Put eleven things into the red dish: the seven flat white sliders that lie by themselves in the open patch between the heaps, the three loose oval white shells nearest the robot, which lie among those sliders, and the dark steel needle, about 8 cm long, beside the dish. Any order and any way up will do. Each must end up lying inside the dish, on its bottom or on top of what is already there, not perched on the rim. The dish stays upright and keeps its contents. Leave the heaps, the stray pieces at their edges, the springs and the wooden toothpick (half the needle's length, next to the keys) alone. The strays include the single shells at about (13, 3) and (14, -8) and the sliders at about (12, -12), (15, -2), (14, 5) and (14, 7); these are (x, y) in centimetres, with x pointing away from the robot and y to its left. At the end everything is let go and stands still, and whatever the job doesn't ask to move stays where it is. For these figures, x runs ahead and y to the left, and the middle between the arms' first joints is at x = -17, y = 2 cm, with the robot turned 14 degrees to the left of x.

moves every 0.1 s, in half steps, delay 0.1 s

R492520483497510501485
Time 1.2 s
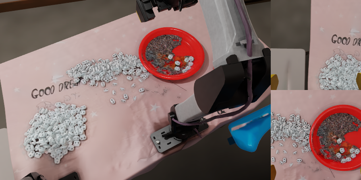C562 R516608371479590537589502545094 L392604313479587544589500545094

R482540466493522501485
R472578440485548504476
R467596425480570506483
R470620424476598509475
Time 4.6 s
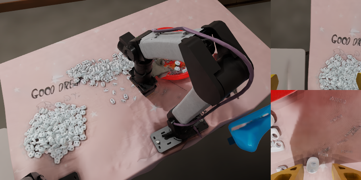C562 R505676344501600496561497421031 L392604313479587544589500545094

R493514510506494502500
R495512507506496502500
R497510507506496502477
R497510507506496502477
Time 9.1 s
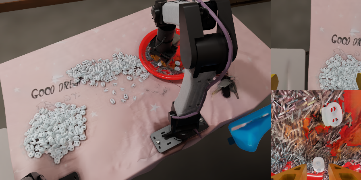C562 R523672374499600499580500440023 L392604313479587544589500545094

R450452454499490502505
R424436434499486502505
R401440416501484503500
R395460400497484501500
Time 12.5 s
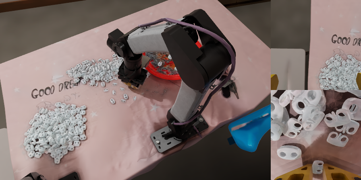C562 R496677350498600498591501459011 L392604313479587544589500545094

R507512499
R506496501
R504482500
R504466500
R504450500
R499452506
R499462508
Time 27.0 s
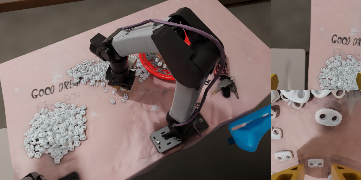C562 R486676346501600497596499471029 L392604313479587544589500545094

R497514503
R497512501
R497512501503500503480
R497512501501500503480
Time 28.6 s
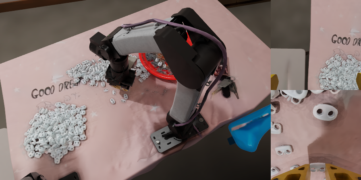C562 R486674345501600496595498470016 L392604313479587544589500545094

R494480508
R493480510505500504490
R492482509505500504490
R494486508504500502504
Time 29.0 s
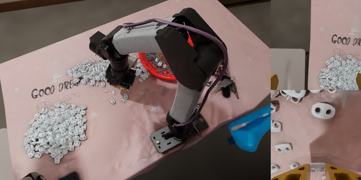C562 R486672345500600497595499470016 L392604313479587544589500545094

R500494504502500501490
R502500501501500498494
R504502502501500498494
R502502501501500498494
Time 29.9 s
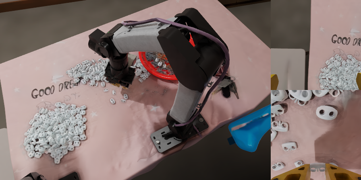C562 R486671346500600498596499470016 L392604313479587544589500545094

R544460554500490500490
R561454575502486501504
R580464592500480500500
R589476596498472499490
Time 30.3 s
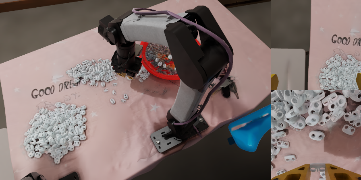C562 R493666356499600499595501469016 L392604313479587544589500545094

R591494601496468498490
R591512603494464498504
R579534589494464498500
R568544580496464498490
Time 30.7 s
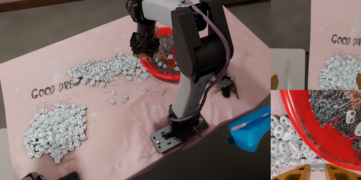C562 R508663373499600499597501475016 L392604313479587544589500545094

R545550561498468499490
R530554552501470503504
R513544536503478503500
R504534526503484503490
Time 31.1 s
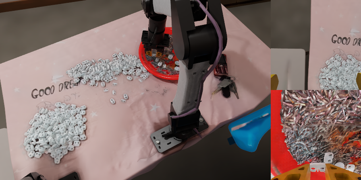C562 R517670381501600497599499486016 L392604313479587544589500545094

R497524516503488503514
R496522509501492503512
R498520506499494502509
R499520502
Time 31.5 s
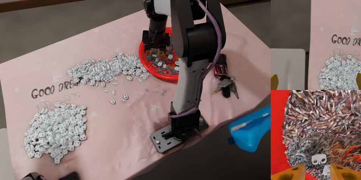C562 R518671384500600499600500491027 L392604313479587544589500545094

R500520500
R500520500
R487496485
R475470472497496501500
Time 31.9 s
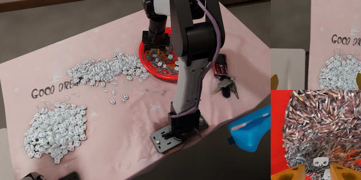C562 R517672384500600499600500492027 L392604313479587544589500545094

R445444441497492501500
R418424412499490502500
R395424385501488503500
R388440366499490502500
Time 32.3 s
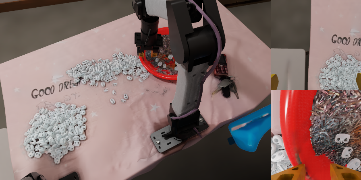C562 R508666377500600499600500500027 L392604313479587544589500545094

R389472358496494500500
R389494360494496499500
R405514378496500500500
R418526399497502501500
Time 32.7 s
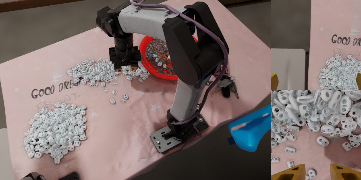C562 R488662355501600499599499514027 L392604313479587544589500545094

R444536434499506502500
R458544460500506504500
R479548482501508503500
R489544491500508504500
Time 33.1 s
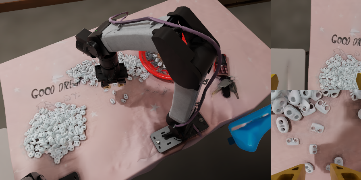C562 R479668344502600498598498517027 L392604313479587544589500545094

R492536494500506504500
R493530497500504504500
R493518497
R493510497
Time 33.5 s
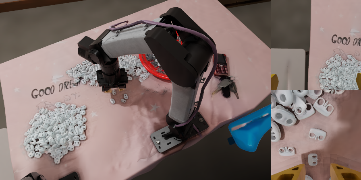C562 R480674343502600498599499516027 L392604313479587544589500545094

R493502497
R496502494
R497502492
R499502493
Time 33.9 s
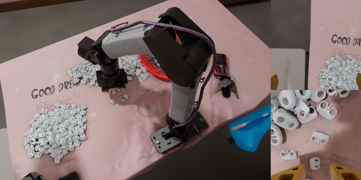C562 R479675344501600499599500516027 L392604313479587544589500545094

R499500493
R500500496
R500500496
hold
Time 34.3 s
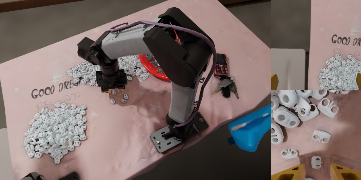C562 R479675343500600498599500515027 L392604313479587544589500545094

hold
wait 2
R500508500
R497516501
R497520501
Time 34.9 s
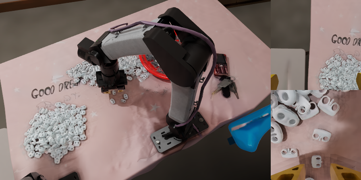C562 R479675343500600498599500514027 L392604313479587544589500545094

R497518501
R497514501
R499514502
R500512500503500503480
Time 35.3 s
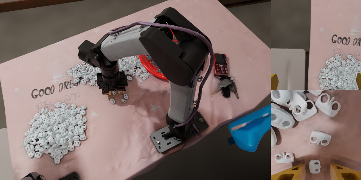C562 R479677342501600497599499514027 L392604313479587544589500545094

R500512500502500501480
R504512502503500499490
R504512502
R504512502
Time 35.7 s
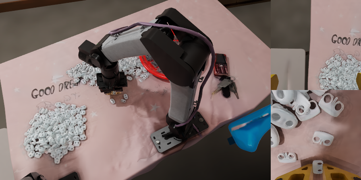C562 R478677342500600498599501514010 L392604313479587544589500545094

R504512502
R504498502
R502482501
R501466503
R501450503
R498452506
R494460508
R498472506
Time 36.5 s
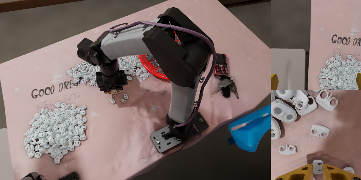C562 R479674342502600496599499514010 L392604313479587544589500545094

R497478507
R494480508
R492480509505500504500
R492482509505500504500
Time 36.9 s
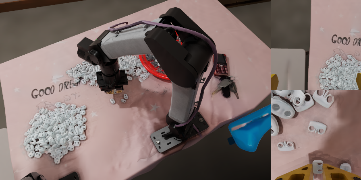C562 R480673341502600496599498514010 L392604313479587544589500545094

R494486508
R498494504
hold
hold
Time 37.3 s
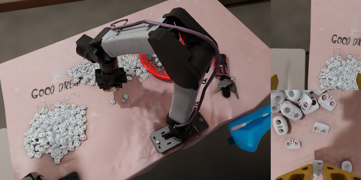C562 R479671342500600498599500514010 L392604313479587544589500545094

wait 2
R518488514
R535474526
R569462552
R595458572
R618468584500494500500
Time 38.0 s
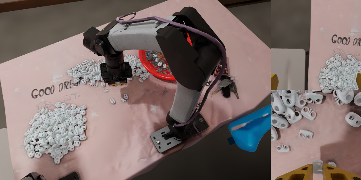C562 R485667348500600499599501511010 L392604313479587544589500545094

R630480587499488497500
R634498589497482497500
R631506590496480498500
R614522584498478499500
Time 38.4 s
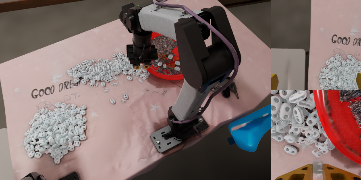C562 R507663364499600499600501506010 L392604313479587544589500545094

R600536576496478500500
R573550558496478500500
R552552551499480502500
R526546535501484503500
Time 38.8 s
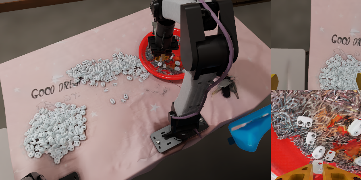C562 R524668374500600497600500509010 L392604313479587544589500545094

R511536524503488503500
R502526516501490503512
R499522508499494502512
R499520502497496501509
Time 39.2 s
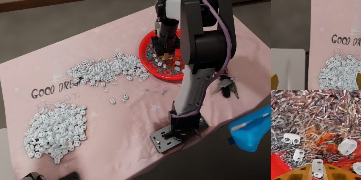C562 R526671378500600499599500513017 L392604313479587544589500545094

R500520500
R500518500
R500518500
R485500489497498503505
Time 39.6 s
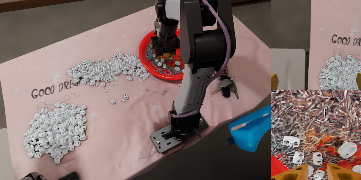C562 R526671379500600499599500514021 L392604313479587544589500545094

R468478477497498503505
R433458458499498502507
R406440440499500502505
R381436427501504503507
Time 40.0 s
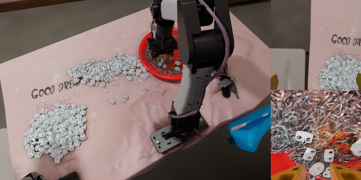C562 R521670376501600498598500518028 L392604313479587544589500545094

R375446417499510502505
R370462413497514501500
R368472412497516501500
R368482416499518502500
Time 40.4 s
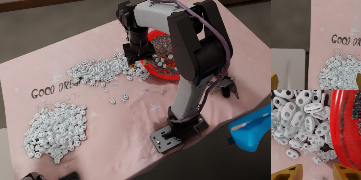C562 R499664363501600498597499524033 L392604313479587544589500545094

R368492418501520503500
R384512430499520502500
R400526439497520501500
R427532462499520502500
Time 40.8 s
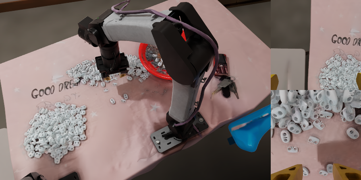C562 R478664349502600498597499524033 L392604313479587544589500545094

R442534477500518504500
R465532489502516505500
R480534496502512505500
R491534496500508504500
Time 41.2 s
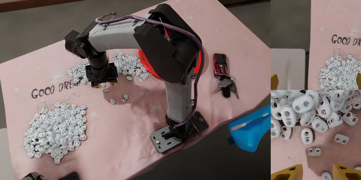C562 R471670346502600498598499518033 L392604313479587544589500545094

R499536493
R498524495
R498514495
R498506495
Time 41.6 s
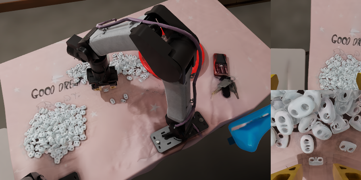C562 R471674346501600499599500517033 L392604313479587544589500545094

R501506494
R501506492
R501504492
R503504493
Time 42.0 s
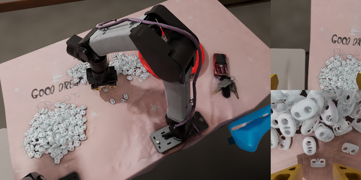C562 R470675346500600499599500516033 L392604313479587544589500545094

R502504494
R502502496
hold
hold
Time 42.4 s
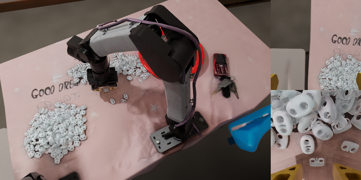C562 R470675345500600498599500515033 L392604313479587544589500545094

hold
R498508499
R496516500
R497520501
R500520500
R502514501
R503512499
